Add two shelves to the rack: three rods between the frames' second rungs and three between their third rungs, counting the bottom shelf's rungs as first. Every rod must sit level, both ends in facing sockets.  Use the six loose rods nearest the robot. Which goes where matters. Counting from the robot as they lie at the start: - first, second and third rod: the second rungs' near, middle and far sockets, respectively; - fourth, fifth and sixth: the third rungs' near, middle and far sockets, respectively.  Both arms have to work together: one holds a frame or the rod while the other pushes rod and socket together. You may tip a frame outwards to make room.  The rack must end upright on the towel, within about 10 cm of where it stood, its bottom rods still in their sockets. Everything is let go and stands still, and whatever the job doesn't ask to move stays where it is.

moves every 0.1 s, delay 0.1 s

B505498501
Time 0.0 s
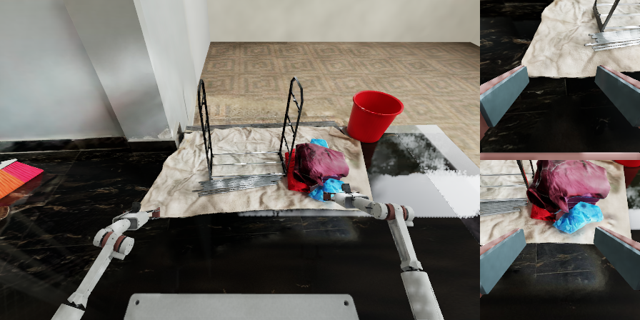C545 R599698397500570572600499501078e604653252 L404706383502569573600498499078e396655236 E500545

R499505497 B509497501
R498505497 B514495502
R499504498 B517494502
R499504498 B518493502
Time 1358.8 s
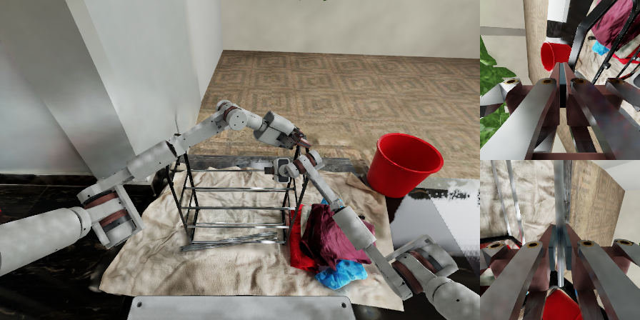C545 R529687419496574567499433574008e585640296 L550627394580556523446583485000e418606325 E500545

R501502502 L499504499
L499504500
L499504500
L499504500
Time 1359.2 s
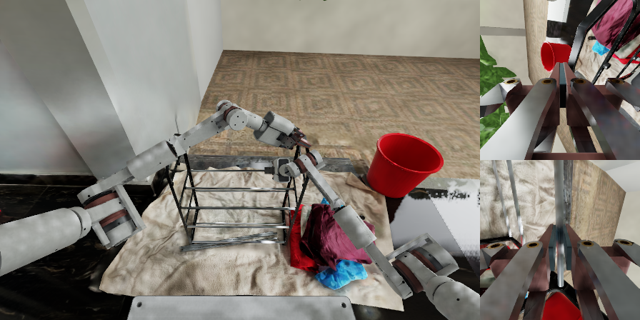C545 R530687420496575567499433575008e585640296 L550627394580556523446583485000e418606325 E500545

L499504499
L499504499
L499504500
L499504500
L499504499
L498504499
L498504500
L499504500
L499504499
R500501500 L499504499
R500503501500500501500 L499504499
R500502501 L499504500
R500503501500500501500 L500504500
R500504501 L500504499
R500503501500500501500 L499504499
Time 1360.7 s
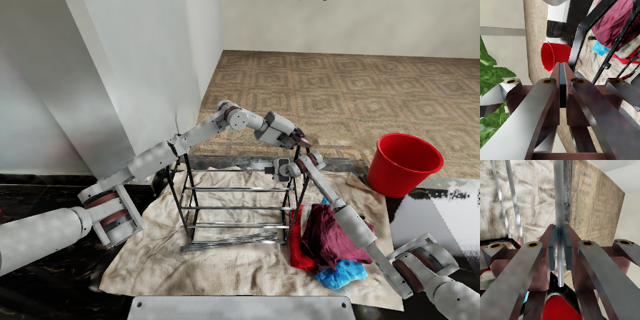C545 R530688421495574567499433574008e585640296 L551627394580556523446583485000e418606325 E500545

R500502501 L499504499
R500503501500500502500 L499504500
R500503501 L499504500
L499504499
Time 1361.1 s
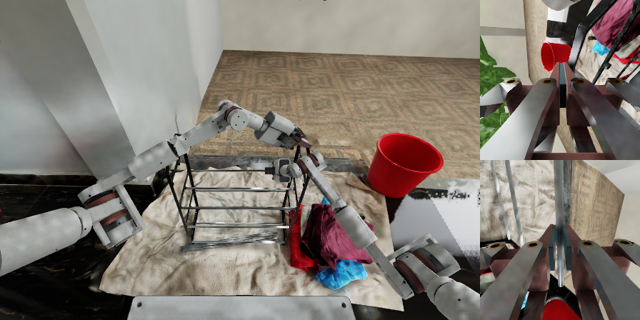C545 R530689421493574567500433574008e586640296 L551627394580556523446583485000e419606325 E500545

L499504499
L499504500
L499504500
L499504499
L499504499
L498504500
L498504500
L499504499
L499504499
L499504500
L499504500
L499504499
L498504499
R500500499 L498504500
R500501499 L499504500
R500501499 L499504499
L499504499
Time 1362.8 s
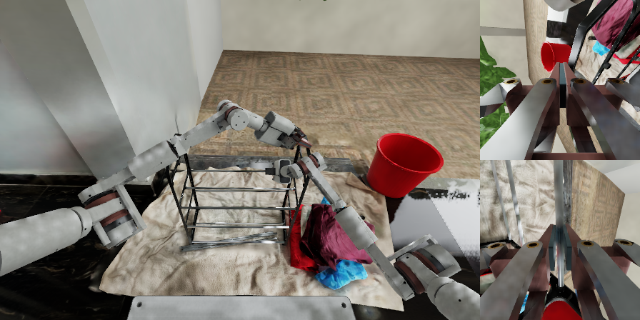C545 R530690421493574567501433574008e586641296 L551627394580556523446583485000e419606325 E500545

L499504500
L499504500
L499504499
L498504499
L498504500
L499504500
L499504499
L499504499
L499504500
L499504500
L499504499
L498504499
L498504500
R501500500 L499504500
R501501500 L499504500
R502500500 L499504499
L498504499
L498504500
L499504500
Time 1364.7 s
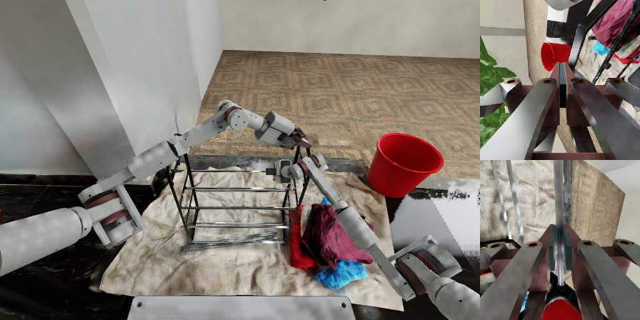C545 R531690421493574567501433574008e586641296 L551627394580556523446583485000e418606325 E500545

L499504500
L499504499
L499504499
L498504500
L498504500
L499504499
L499504499
L499504500
L499504500
L498504499
L498504499
L499504500
L499504500
R500500500 L498504499
R501500500 L498504499
L497504500
L497504500
L497504499
L497504499
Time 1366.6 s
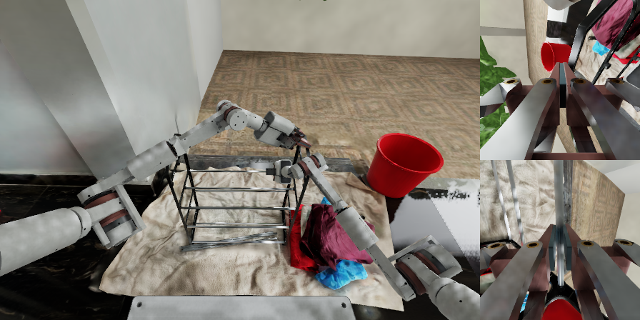C545 R530690421493574567501433574008e587641296 L550627394580556523446583486000e418606325 E500545

L498504500
L499504500
L498504500
L498504500
L499504500
L499504500
L498504500
L498504499
L499504499
L499504500
L498504500
L499504500
L499504500
R500500501 L498504500
L498504499
L499504499
R500501500 L499504500
L499504500
L498504500
L498504500
L499504499
L499504499
L498504500
L499504500
L499504500
L498504499
L498504499
L499504500
L499504500
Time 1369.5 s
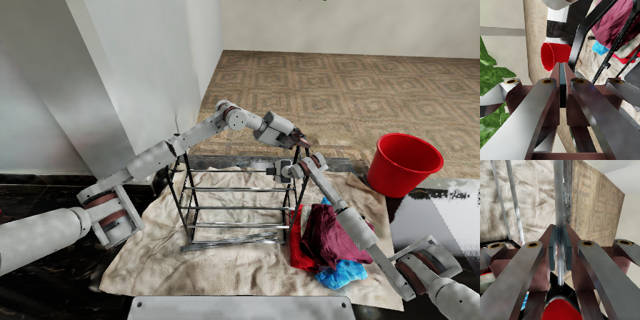C545 R530690421493574567500433574008e587641296 L550627394580556523446583485000e418606325 E500545

L499504500
L499504500
L498504499
L498504499
R500501500 L499504500
L499504500
L499504499
L499504499
L498504500
L499504500
L499504499
L499504499
L499504500
L498504500
L498504499
L499504499
L499504500
L499504500
L499504499
L498504499
R500500500 L498504500
R501500500 L498504500
L498504500
L498504500
L498504500
L498504499
L498504499
L498504499
L499504500
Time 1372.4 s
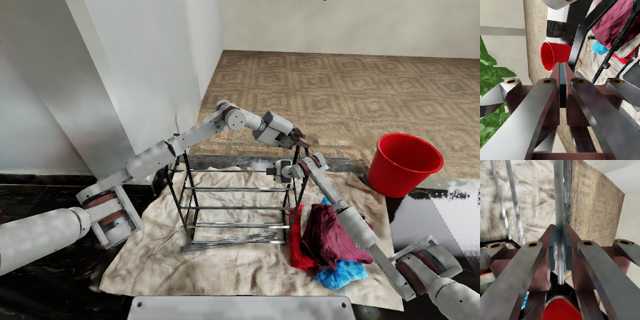C545 R531690421493574567500433574008e587641296 L549627394580556523446583485000e417606325 E500545

L499504500
L499504499
L499504499
L498504500
L498504500
L499504499
L499504499
L499504500
L499504499
L498504499
L497504499
L497504500
L497504500
L497504499
L497504499
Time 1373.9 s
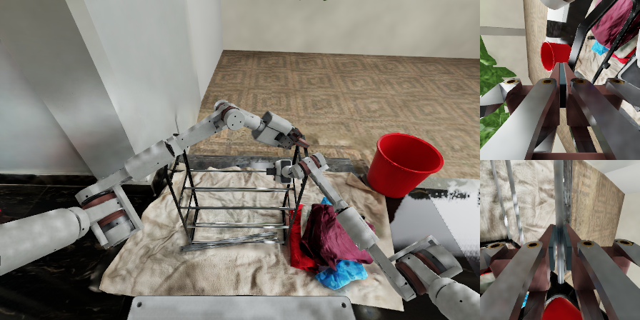C545 R531690421493574567500433574008e587641296 L549627394580556523446583485000e417606325 E500545

L497504500
L497504500
L498504499
L498504499
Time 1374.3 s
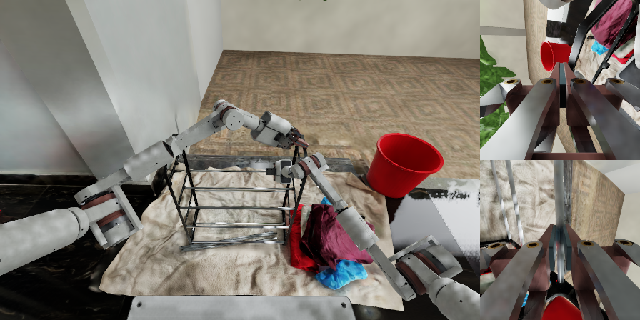C545 R531690421493574567500433574008e587641296 L548627394580556523446583485000e416607325 E500545

L498504500
L499504500
L499504500
L499504499
L499504499
L498504500
L498504500
L499504499
L499504499
L499504500
L499504500
L500500500
R499500500 L502496501
L502492502
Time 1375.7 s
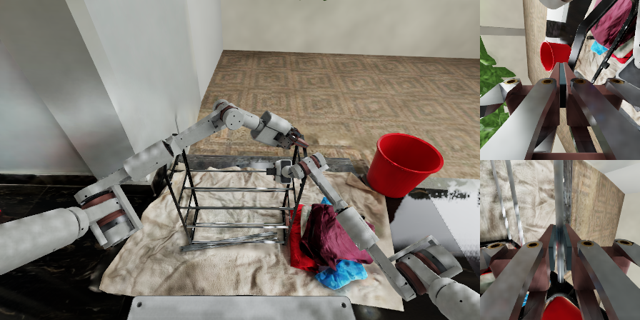C545 R531690421493574567500433574008e587641296 L548627394579557523445582485000e417606325 E500545

L501489501
L501489501
L498489500
L494489498
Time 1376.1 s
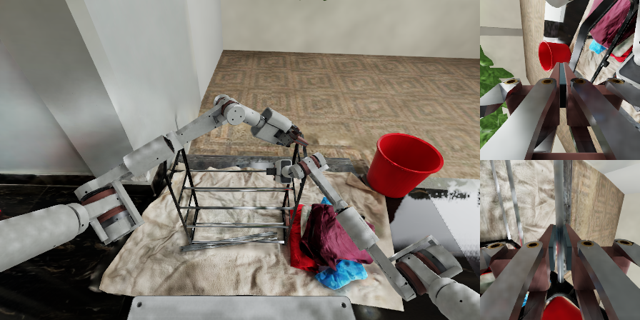C545 R531690421493574567500433574008e587641296 L548625394578558522444581485000e417604326 E500545

L493488498
L492488499
L494491499
L492495498
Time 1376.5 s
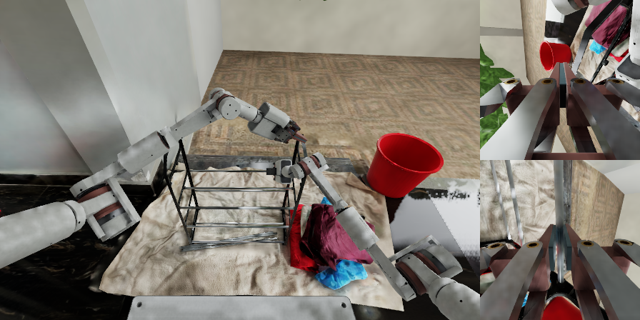C545 R531690421493574567500433574008e587641296 L545620393578558523444581485000e414603327 E500545

L488497497
L486498497499499499500
L486498497
L486498497499499500500
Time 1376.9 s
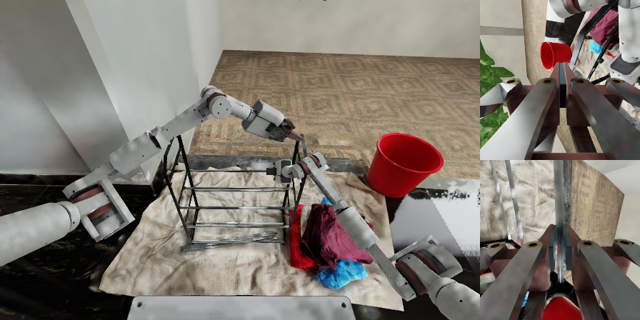C545 R531690421493574567500433574008e587641296 L540619392579558523445582484000e410604327 E500545

L486498498
L486498498499498500500
L491499498
L491499498
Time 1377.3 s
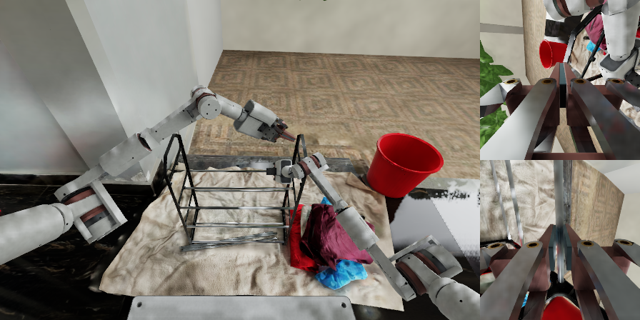C545 R531690421493574567500433574008e587641296 L535618391578558523445582482000e405606326 E500545

L488499497499499499500
L486499497e492510495
L486500497499499500500e493510495
L486499498499498500500
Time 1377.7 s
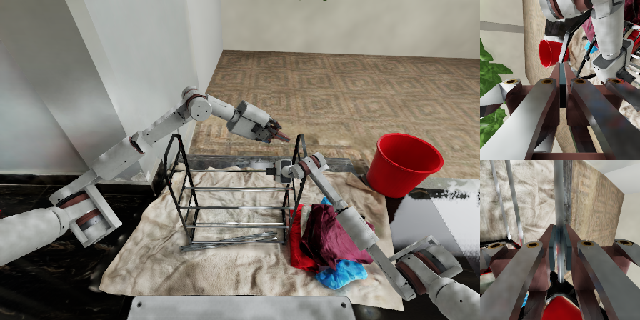C545 R531690421493574567500433574008e587641296 L530617390578558524446582480000e401608325 E500545

L486499498
L486499497499499499500
L488499498
L488500498499498500500
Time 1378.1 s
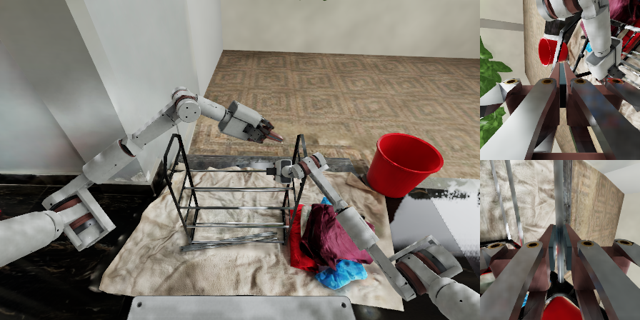C545 R531690421493574567500433574008e587641296 L524617389578557525447582478000e397610324 E500545

L487499497
L486499497499499500500
L486499498499498499500
L486499497
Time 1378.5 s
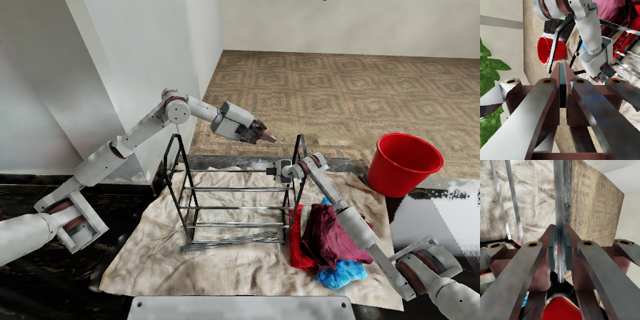C545 R531690421493574567500433574008e587641296 L519616387578557526448582476000e393611323 E500545

L486499497499499500500
L486499497498498500500
L488499498
L488500498
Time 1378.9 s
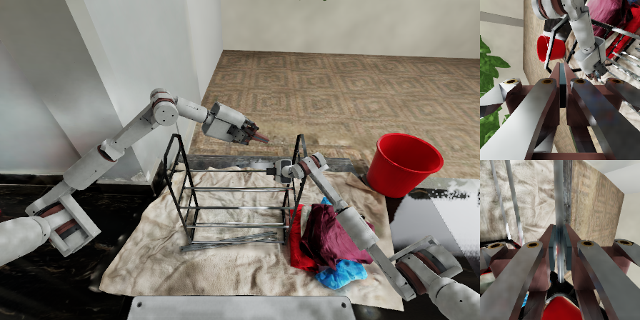C545 R531690421493574567500433574008e587641296 L513616386577558526448581474000e388613321 E500545

L486499498499498499500
L486499498
L486499497499499500500
L486499497499498500500
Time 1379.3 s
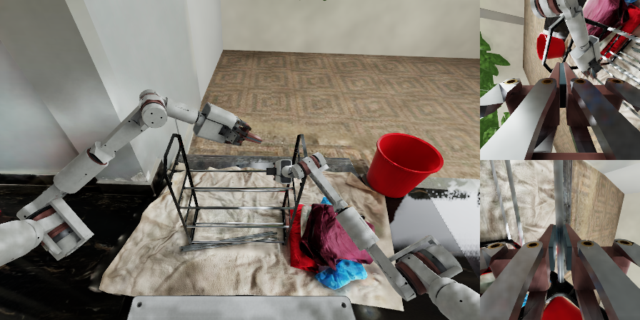C545 R531690421493574567500433574008e587641296 L507615385577557527449581472000e384614319 E500545

L486499498
L486499498498499500500
L488499498
L488499499499498499500
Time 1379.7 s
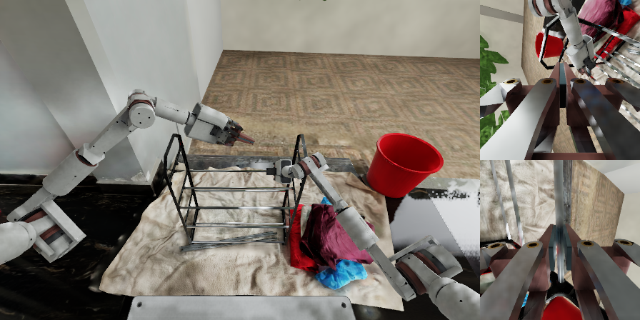C545 R531690421493574567500433574008e587641296 L502615384577558527450581469000e379615318 E500545

L486500499
L485501499499498500500
L486500500498498500500
L486499500498498499500
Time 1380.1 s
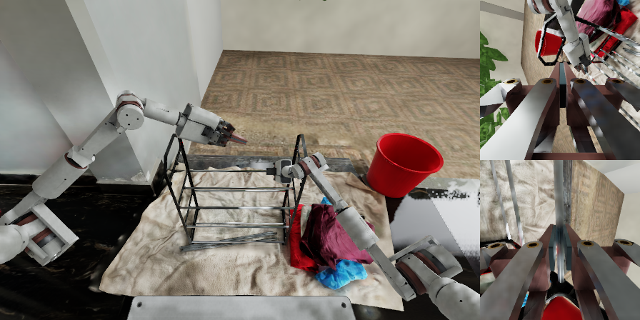C545 R531690421493574567500433574008e587641296 L496615384576558528452581466000e375615316 E500545

L485500500
L485500499499498500500e485497496
L488500499e487496497
L488500500499498500500
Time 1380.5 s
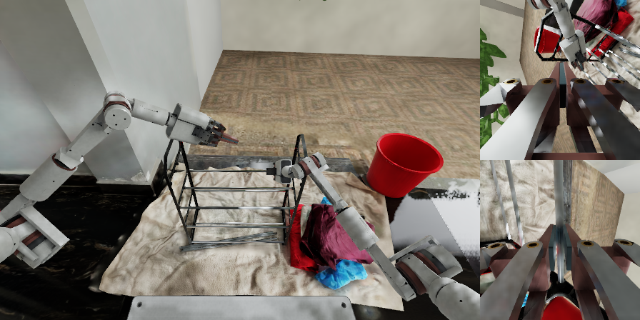C545 R531690421493574567500433574008e587641296 L490615384576558530453580463000e370615314 E500545

L487500501498498499500
L486501501498498499500
L485501501499497500500
L485500501499498500500
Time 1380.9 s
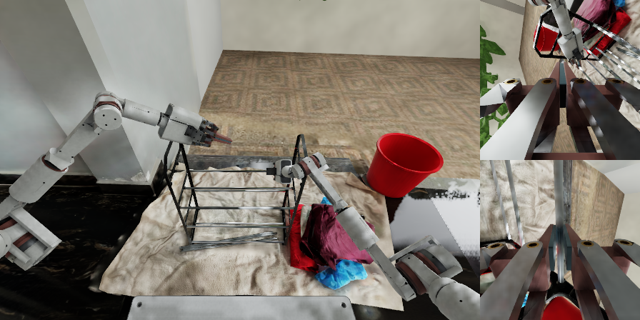C545 R531690421493574567500433574008e587641296 L485615384576558531455580460000e366615313 E500545

L486500501498498499500
L485501501498497499500
L488501501e488496496
L488501501499498500500e487495497
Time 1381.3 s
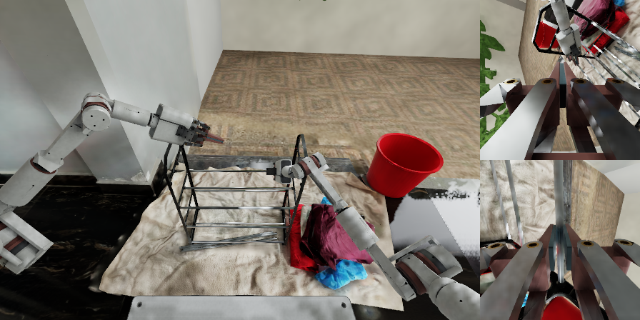C545 R531690421493574567500433574008e587641296 L479615384575558532457579457000e362615311 E500545

L486501501
L485500501498498500500
L485500501498497499500
L486500501499498499500
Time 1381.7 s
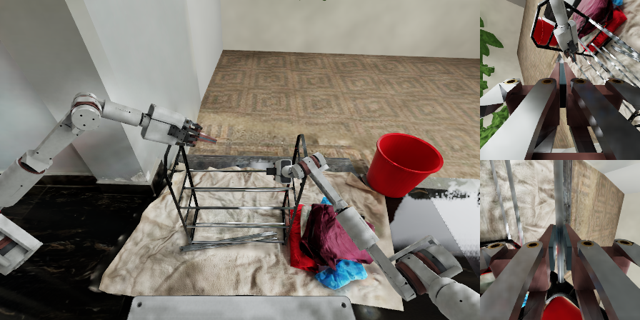C545 R531690421493574567500433574008e587641296 L473615385574558533459579454000e357613309 E500545

L486501501498498500500
L485500501498498500500
L488500501499498499500
L488501501499498499500
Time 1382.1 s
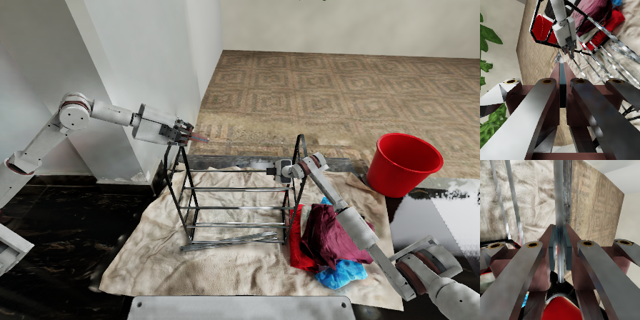C545 R531690421493574567500433574008e587641296 L467615385574558534460578451000e353613306 E500545

L486501501498498500500e487494495
L485501501498498500500e486493495
L485501501499498500500
L485500501499497500500
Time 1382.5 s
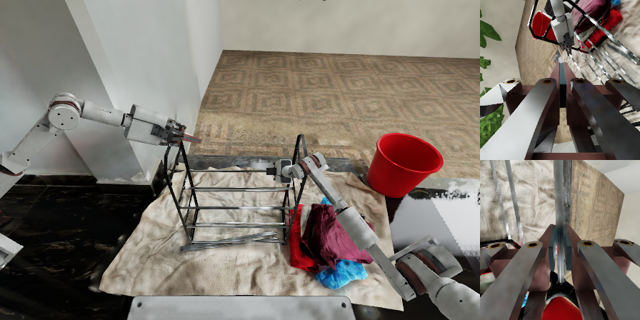C545 R531690421493574567500433574008e587641296 L462615385573559534462577449000e349612304 E500545

L485500501498497499500
L486501501
L488501501499498500500
L488501501498498500500
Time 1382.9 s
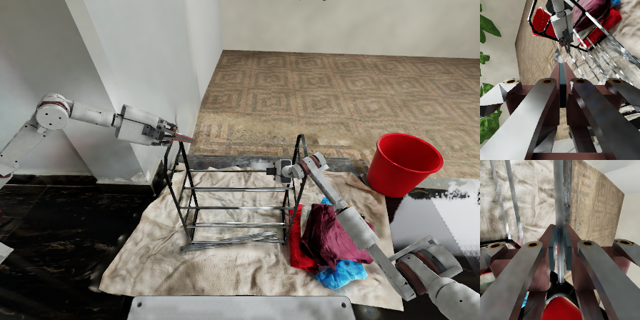C545 R531690421493574567500433574008e587641296 L456615386573559535465576446000e345611301 E500545

L487500500498498500500
L485500501499498499500e487493493
L485501501499498499500e486493492
L484502501498497500500
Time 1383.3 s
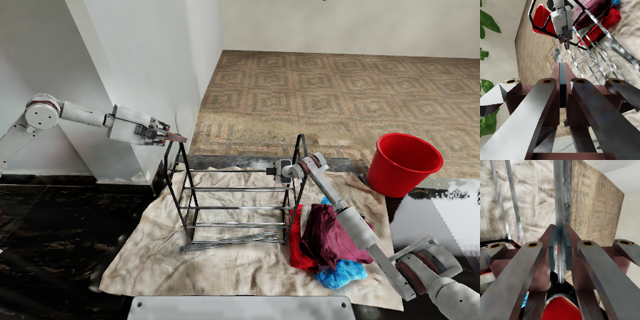C545 R531690421493574567500433574008e587641296 L450615386572559536467575443000e341609299 E500545

L485501501498498500500
L486500501498498500500
L488500501
L488501501499498499500
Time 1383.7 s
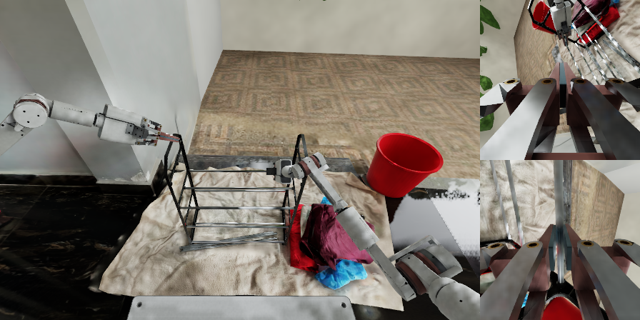C545 R531690421493574567500433574008e587641296 L445615386572559537469574441000e338608296 E500545

L486501501499497499500
L485501501498498500500
L485500501498498500500
L485500501499497499500
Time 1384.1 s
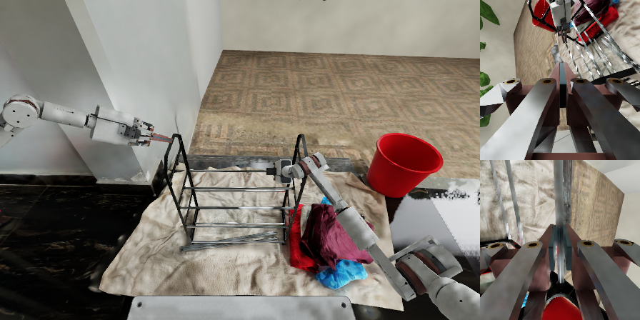C545 R531690421493574567500433574008e587641296 L439615386571560538472573438000e334607294 E500545

L486501501499498499500
L485501501498498500500e489492494
L487500501e490491495
L488502500499498500500
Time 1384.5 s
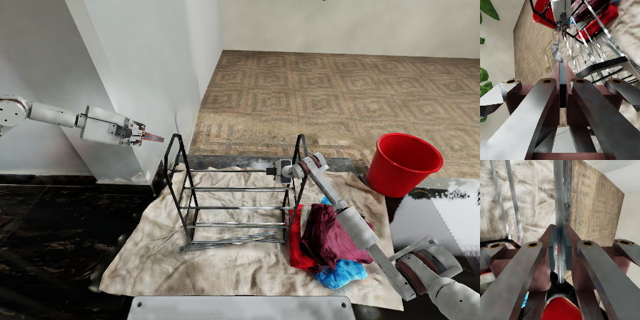C545 R531690421493574567500433574008e587641296 L433615387570560539474572436000e331605291 E500545

L487504500498497499500
L486505500498497500500
L486505501498498500500
L486505501498498499500
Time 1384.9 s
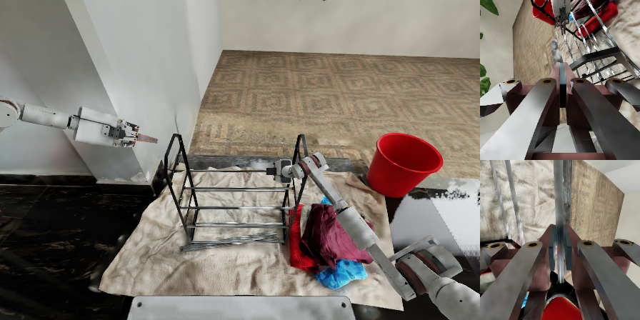C545 R531690421493574567500433574008e587641296 L428617387569560539477570433000e328604288 E500545

L486505501498497499500
L490504500
L493507500
L494511500499498500500
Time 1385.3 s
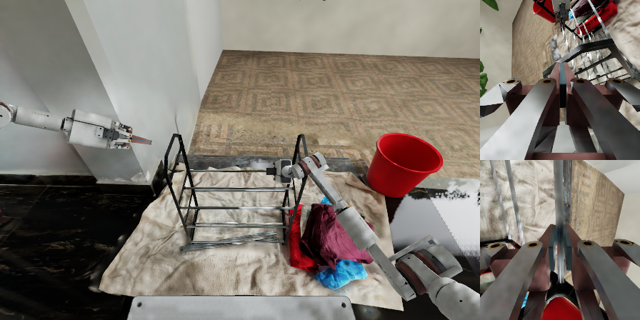C545 R531690421493574567500433574008e587641296 L424619387569561540479569431000e327604285 E500545

L495514499
L495514498498498500500
L495514499e495500492
L495514499499498499500
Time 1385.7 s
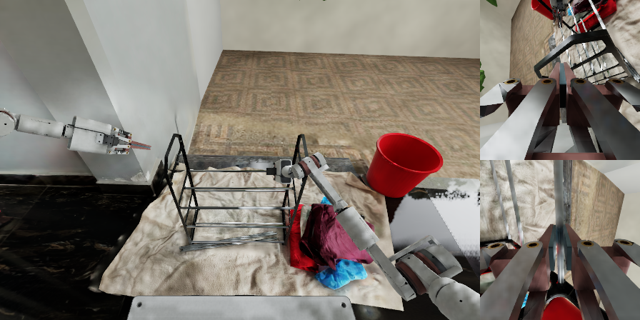C545 R531690421493574567500433574008e587641296 L421624387568561541481568429000e326606282 E500545

L496513498
L496514498498499500500
L497514499498498500500
L498514499
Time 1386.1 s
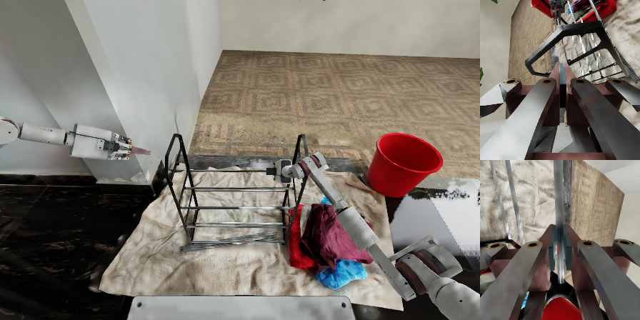C545 R531690421493574567500433574008e587641296 L420630386567562541483567428000e325607280 E500545

L498515498499499499500
L497515499499499499500
L497515499499498500500
L497514499
